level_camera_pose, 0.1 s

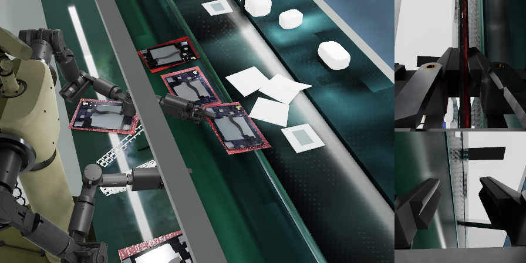R -36 1377 1120, 96 19 21, 19 -98 4, 44. L 58 1395 1447, 95 16 -25, -19 98 -8, 6. Base. Head 43 48. Camera 1486, 0 71 70, 100 0 0
R491844530596519521519402504044 L514849612595516475481598492006 B500500500 E500500

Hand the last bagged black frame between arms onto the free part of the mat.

R491844530596519521519402504045 L513849627596517479480598491000
